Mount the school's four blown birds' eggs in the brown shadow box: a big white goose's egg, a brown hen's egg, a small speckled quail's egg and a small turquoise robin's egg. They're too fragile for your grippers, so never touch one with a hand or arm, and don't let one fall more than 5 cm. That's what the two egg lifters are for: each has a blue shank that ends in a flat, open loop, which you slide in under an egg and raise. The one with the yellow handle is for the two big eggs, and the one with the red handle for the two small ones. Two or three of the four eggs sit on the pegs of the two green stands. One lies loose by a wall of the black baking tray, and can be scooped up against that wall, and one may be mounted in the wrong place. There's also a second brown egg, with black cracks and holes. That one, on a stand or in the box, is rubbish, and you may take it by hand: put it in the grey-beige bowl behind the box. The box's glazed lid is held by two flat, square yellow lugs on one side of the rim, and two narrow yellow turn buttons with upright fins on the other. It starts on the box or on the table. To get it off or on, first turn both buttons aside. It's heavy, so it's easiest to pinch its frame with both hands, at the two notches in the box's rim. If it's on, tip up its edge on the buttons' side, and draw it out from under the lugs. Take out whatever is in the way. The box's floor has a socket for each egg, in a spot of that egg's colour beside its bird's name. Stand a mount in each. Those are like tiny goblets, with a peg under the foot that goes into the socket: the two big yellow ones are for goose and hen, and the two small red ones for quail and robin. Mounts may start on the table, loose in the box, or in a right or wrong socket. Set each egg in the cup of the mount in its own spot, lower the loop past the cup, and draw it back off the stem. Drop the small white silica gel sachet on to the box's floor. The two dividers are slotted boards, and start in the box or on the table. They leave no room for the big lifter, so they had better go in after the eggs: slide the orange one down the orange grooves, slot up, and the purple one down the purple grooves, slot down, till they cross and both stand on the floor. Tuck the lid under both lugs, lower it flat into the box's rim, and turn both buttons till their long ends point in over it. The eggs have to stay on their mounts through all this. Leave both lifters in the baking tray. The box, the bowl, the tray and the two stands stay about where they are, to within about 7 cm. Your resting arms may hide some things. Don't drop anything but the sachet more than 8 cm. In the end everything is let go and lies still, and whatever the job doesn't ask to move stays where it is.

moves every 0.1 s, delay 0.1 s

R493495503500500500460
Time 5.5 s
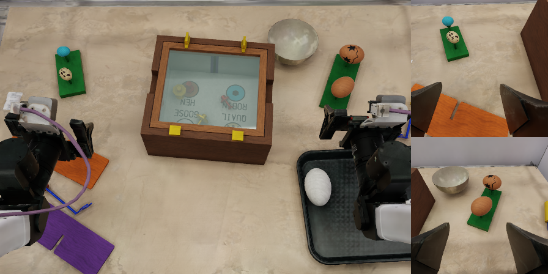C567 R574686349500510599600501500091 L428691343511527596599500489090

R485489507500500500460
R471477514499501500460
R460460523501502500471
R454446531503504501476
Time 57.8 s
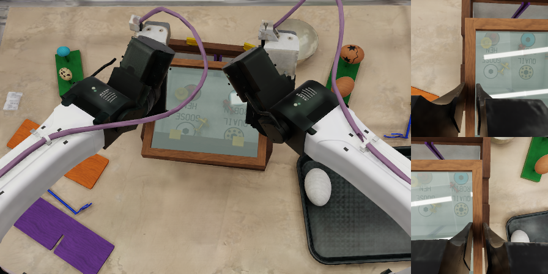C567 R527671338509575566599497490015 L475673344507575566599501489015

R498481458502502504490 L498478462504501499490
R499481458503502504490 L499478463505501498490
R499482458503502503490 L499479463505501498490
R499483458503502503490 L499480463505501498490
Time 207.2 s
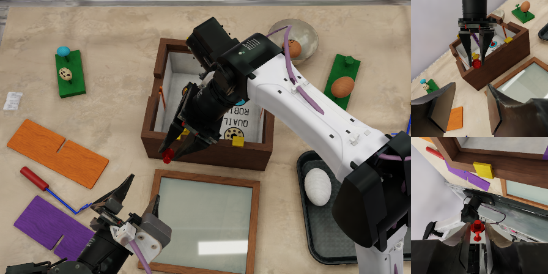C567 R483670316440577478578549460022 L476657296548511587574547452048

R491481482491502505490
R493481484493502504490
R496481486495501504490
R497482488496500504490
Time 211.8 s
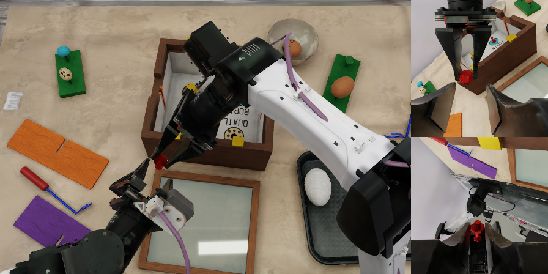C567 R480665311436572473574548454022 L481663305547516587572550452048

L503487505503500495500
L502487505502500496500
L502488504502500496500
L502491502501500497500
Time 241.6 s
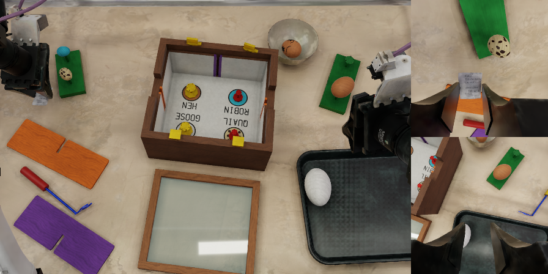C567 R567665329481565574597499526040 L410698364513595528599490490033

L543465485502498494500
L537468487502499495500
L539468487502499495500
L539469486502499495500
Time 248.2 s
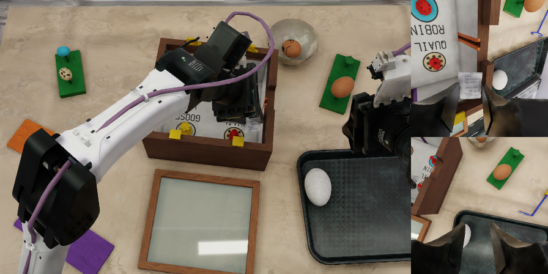C567 R567665329481565574597499526040 L524684341551582526586450489033

L500500500500500500514
L500500500500500500512
L500501500500500500510
hold
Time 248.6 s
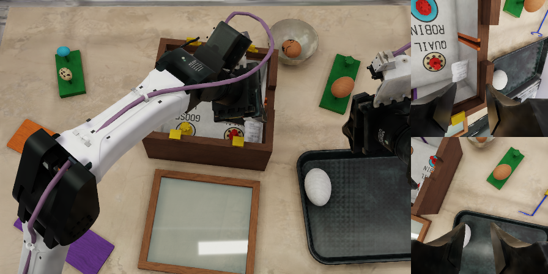C567 R567665329481565574597499526040 L524684341551582526586450489045

hold
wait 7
R507504504500503500500 L496491500
R514508509500505500500 L493482500
R521513513499507500500 L488468498
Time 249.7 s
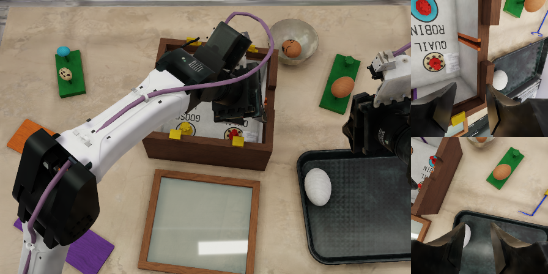C567 R568665329482565574597499525040 L524684341551582526586450489045

R525517516499507500500 L485455496
R519515513499505500500 L488455495
R519515514500505501500 L478463495502500501485
R519514516500505501500 L468478494503500504485
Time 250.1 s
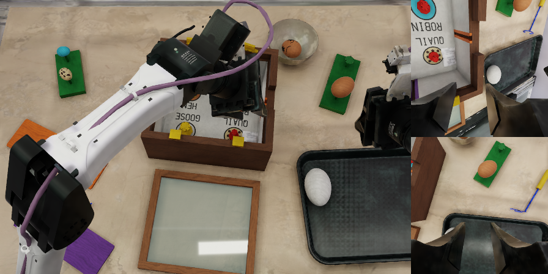C567 R576669333489567573599500515040 L522674340552581527585449488043

R524517519500506501520 L459491494504500506489
R526519520499507500520 L455500495505501508500
R525518520500506500515 L454503497507501509500
R525516521501506500500 L457503500509501508500
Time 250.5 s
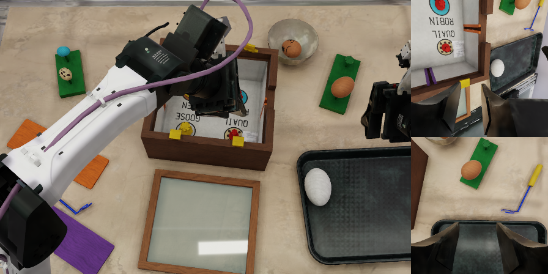C567 R583675337495569572600500507059 L512669337550581530587452487031

R527515521501507500500 L459502502510501508500
R528515522501507500500 L460500504511501507500
R528513523502507500500 L460499506511501507500
R528510524503508499500 L459500505511501507500
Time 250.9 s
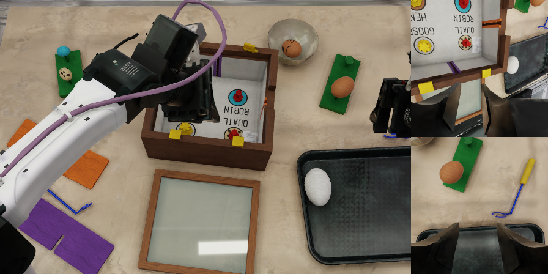C567 R592682342500571570600501499059 L500669334545582536589458484031

R530506526504509499500 L459500505511501508500
R531503528504509499500 L460501504511501508500
R533501530504510499500 L460501504511502508500
R533500530504510499500 L460501504510502508500
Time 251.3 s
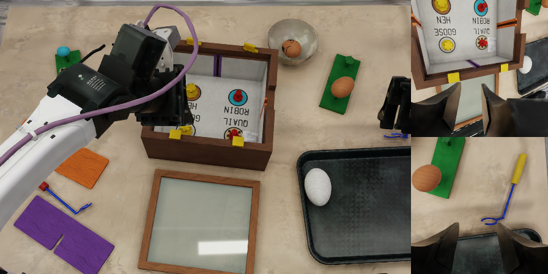C567 R600689346505573568600501491059 L488668333541581543591464481031

R533502529504510499500 L459501505510501508500
R532504528504510499500 L459501505510501509500
R533504528504511499500 L460502504510501509500
R533504527503511498500 L460502503510502509500
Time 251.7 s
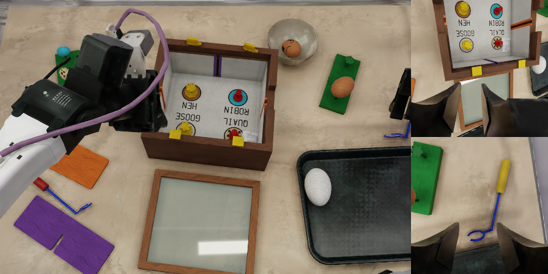C567 R609694353512574566598501482059 L476667332536579550593470479031

R534503528503511498500 L460502503510502509500
R534503528503511498500 L459502503510502509500
R532503525503510499500 L460502504510502509500
R529503522503509499500 L461502504509502509500
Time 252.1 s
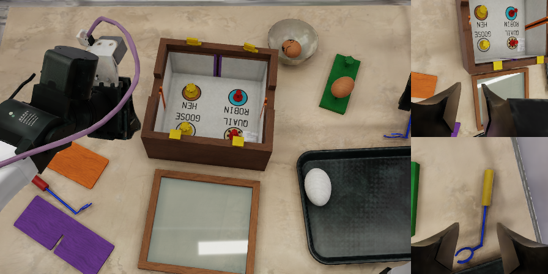C567 R617699359518575564596500473059 L464666330532576557595478477031

R520498516503507499500 L461502504509502509500
R513493513504505499500 L460502503509502509500
R507490510504503499500 L460503502508502509500
R505489510504502499500 L463502502508503508500
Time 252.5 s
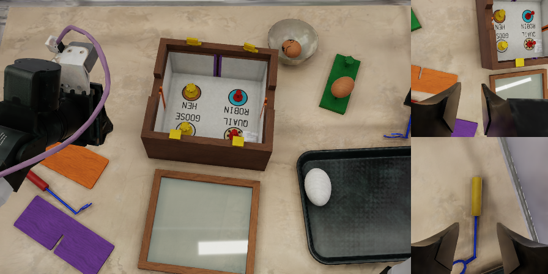C567 R622702361522575562595500467059 L451666330525572565596487477031

R505490510504501499500 L476502504506504506500
R505489510504501499500 L481503504505504505500
R504491509504501499500 L484503504504505505500
R503495505 L482504503503504504500
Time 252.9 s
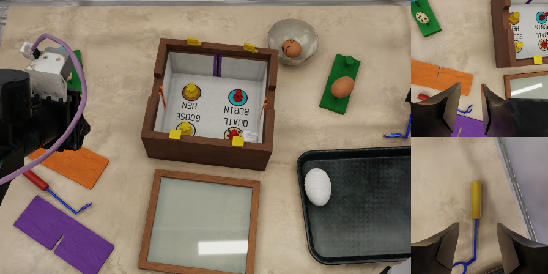C567 R623700363523574564594500467059 L442665329521568570597493477031

L484503503503503504500
L488503503503504503500
L491503503502504503500
R500502499 L491504504501503502500
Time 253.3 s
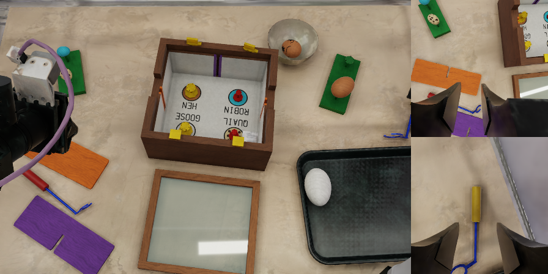C567 R623699364523572565594500466059 L437665328519566572597497476031

R500502499 L491503504501503502500
R500502499 L491504504501503502500
L493504503501503502500
L496504504501503502500
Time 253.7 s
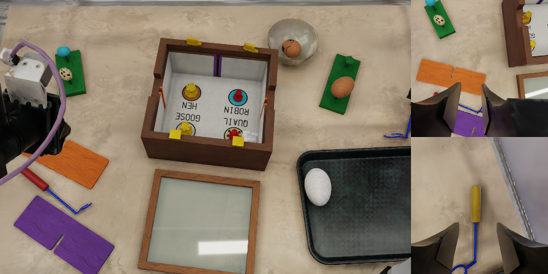C567 R623699364523572565594500466059 L434665328518565573597499476031

L499504504500503501500
L500504505499503501500
L500505505
L499505505
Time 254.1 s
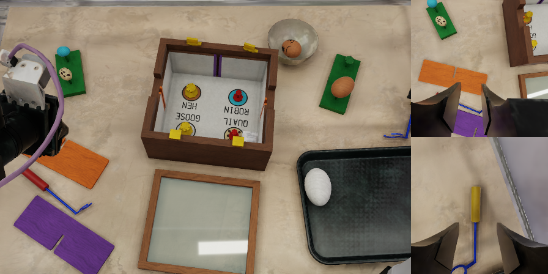C567 R624699364523572565594500466059 L433664328519565574597500475031

L499505504
L500504504
L501502502
hold
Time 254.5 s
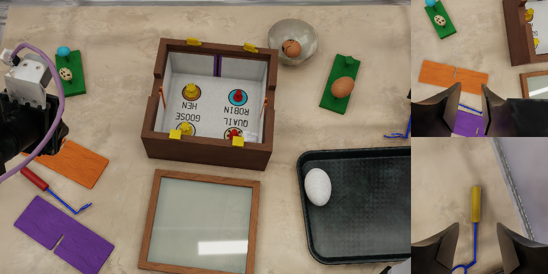C567 R624699364523572565594500466059 L433666329519566573597500474031

L500498501
L500498501
L500498501
L500498501
L500498501
L500498501
L500498501
L500498500
L500498500
L500498500
L500498500
L500498500
L500498500
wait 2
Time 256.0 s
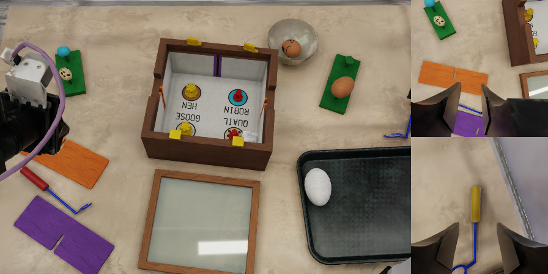C567 R624699364523572565594500466059 L433666329520566573596500473031

hold
hold
R498508502499501500474
R497516505498501499474
R497515505498501499481
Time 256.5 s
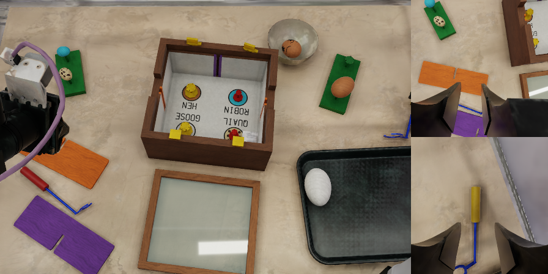C567 R624700364524572565594500466044 L433666329520566573596500473031

R497516505498502499500
R496512507
R496510508500501499500
R497511508
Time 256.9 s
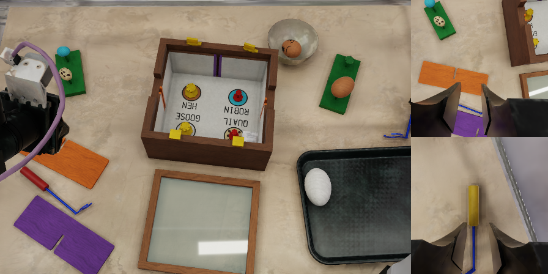C567 R624705365525574562593498465034 L433666329520566573596500473031

R497508506500501499500
R497505507
R497503508
R497504508
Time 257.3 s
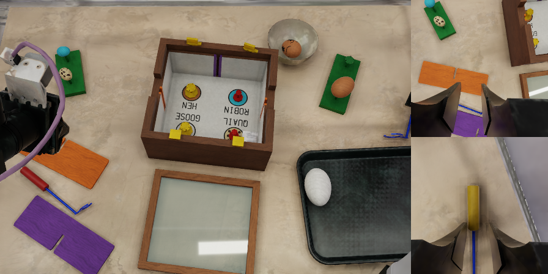C567 R624709365526575561593497464034 L433666329520566573596500473031

R497506507
R497504506
R497500506
R496498505
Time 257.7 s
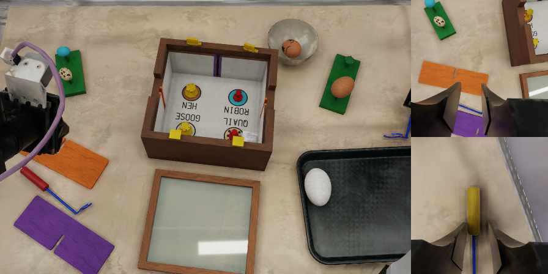C567 R625711366526574561593497464034 L433666329520566573596500473031

R496498504
R496498504
R496498504
R496498504
R498498503
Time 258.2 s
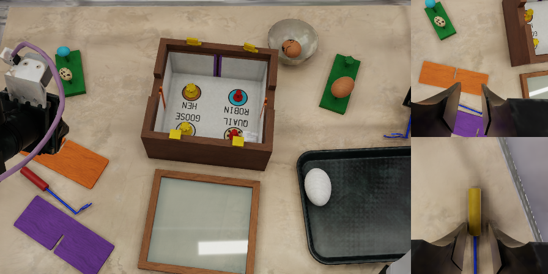C567 R624711367526574562593497464034 L433666329520566573596501473031

R500498502
R501498502
R501498502
R501498502
R501498502
R501498502
R501498502
R501498502
R501498501
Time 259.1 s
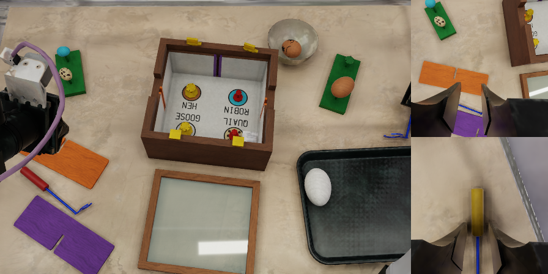C567 R623711367526574562593497464034 L433666329520566573596501474031

hold
hold
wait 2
R501499500500500500466
R500499500500500500466
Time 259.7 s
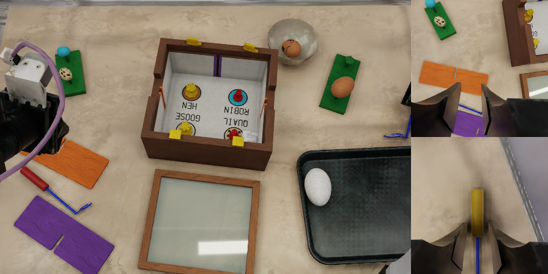C567 R624711367526574562593497464028 L433666329520566573596501474031

R500499500500500500478
R500499500500500500483
R500500500500500500483
R500500500500500500483
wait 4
R499491498 L510500501498502497500
R498483496 L520501502495504495500
R497471493 L530501503492506493500
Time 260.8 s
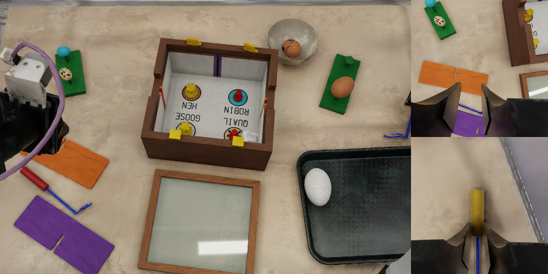C567 R624711367526574561593497464018 L433665329520566573596500474031

R496459490 L539503504489508491500
R485451490504501503490 L541506502487508489500
R475448491507502507490 L541507500486508489500
R475460493506502507490 L532506498489506491500
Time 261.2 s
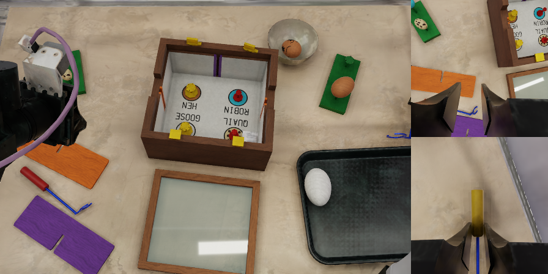C567 R622704364526575561593498463018 L442665331528570566595491469031

R465472491506501511490 L530505497490506491500
R458482487505501514490 L529504497490506491500
R451485484505501517490 L531503498490506491500
R447484482505501519490 L533504499489507491500
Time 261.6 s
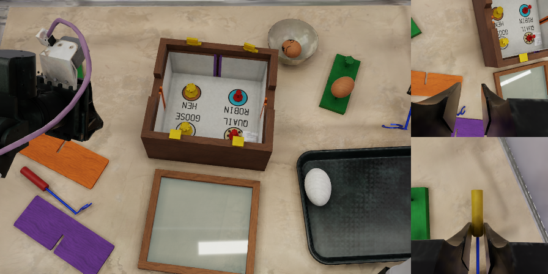C567 R615693364522572566592507461018 L450665332535572559592482466031

R446482483507502520490 L533505498489507491500
R447483483507502520490 L533505497489507491500
R446486482506502520490 L533505497489507491500
R447486483506502520490 L533504496489508491500
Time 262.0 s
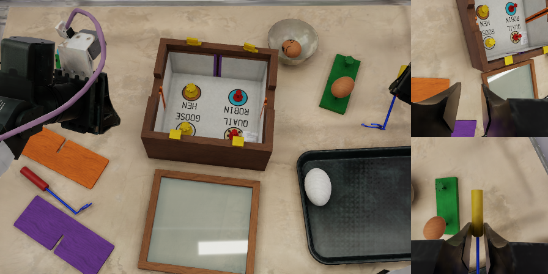C567 R601687361513570570589524461018 L458666333543574552589474464031

R447486484506502520490 L533504497489507491500
R448487483507502520490 L533504496489507491500
R448487484507503520490 L533504496489507490500
R449487486508503520490 L533504495489508490500
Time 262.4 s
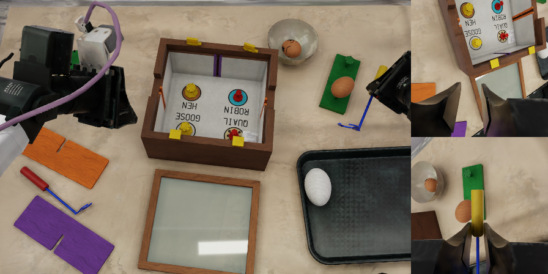C567 R586683358503567574583540461018 L465666334550575544586465462031

R450486488509503520490 L533503496489508490500
R450486489510503520490 L534503495488508491500
R452487489510503520490 L534503495488508491500
R452487489510503520490 L534503494488508491500
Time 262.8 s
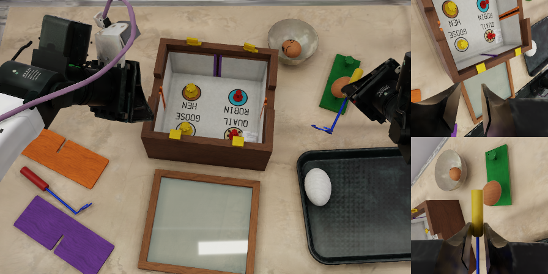C567 R571679354494562578574555462018 L473666335557574536581456461031

R453487490510504520490 L533504494488508490500
R456487491510504519490 L532504493488508490500
R456488491510505519490 L533503493488508490500
R458488491510506519490 L533502493488508490500
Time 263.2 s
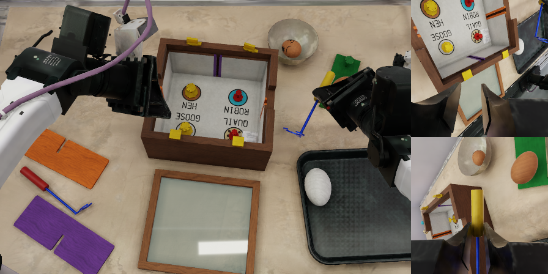C567 R556676351484554582563570466018 L481666336564572527576448461031

R460488492510506519490 L532501493488508491500
R462488492510507519490 L536502493487509490500
R465487493510507518490 L539502493485510489500
R471488494509507516490 L543503493484510488500
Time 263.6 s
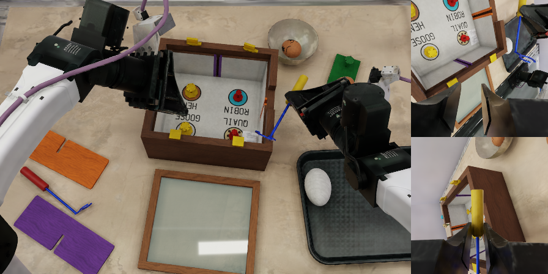C567 R541675347477546586550581469018 L489666337570569518570439462031

R476488495509507515490 L544503492483511487500
R489491498507506511490 L544502491483511487500
R498495499505505507490 L542500490483511487500
R504498500503504504490 L531500489486509490500
